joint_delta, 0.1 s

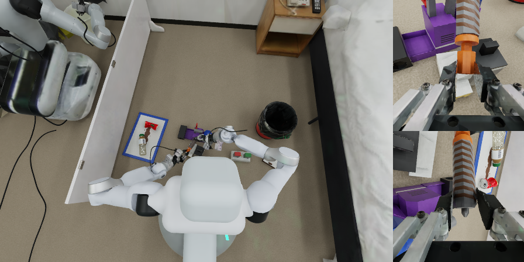R joints -8 50 -59 90 -48 25 -17, 405 47 196, 9 71 -70, 5 70 71, 30. L joints 54 -32 37 -102 -46 -8 -9, 329 101 141, 59 -58 -55, -62 -77 15, 22. Camera 29 30 1491, 32 1 -95, 5 -100 0

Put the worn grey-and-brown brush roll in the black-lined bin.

R512492505495507514499470 L505504502504502493501478
